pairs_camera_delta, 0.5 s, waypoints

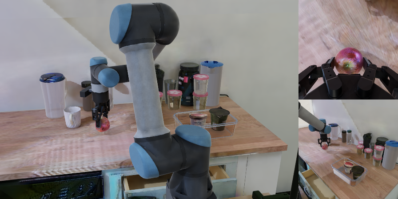R -219 104 1548, 1 94 34, 32 -33 89, 65. Camera 710, 0 -94 -35

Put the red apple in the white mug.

position x=+0 y=-23 z=-6 rotation rx=+0.5 ry=-0.1 rz=+0.3 grip=-40
